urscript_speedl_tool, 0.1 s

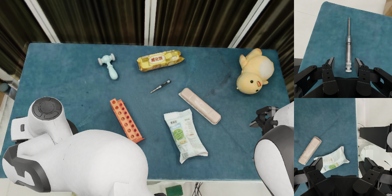R 313 578 111, -1 100 -1, -10 -1 -99, 85. L -351 821 150, -38 92 -9, -20 1 98, 42. Camera 886, 3 93 38, 100 -4 0

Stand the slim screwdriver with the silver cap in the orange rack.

speedl(in_tool([0.000, 0.000, 0.000, 0.00, 0.00, 0.00]), a=5) # right
rq_move(0) # right
speedl(in_tool([-0.006, -0.001, 0.037, 0.03, 0.18, -0.01]), a=5) # left
rq_move(128) # left
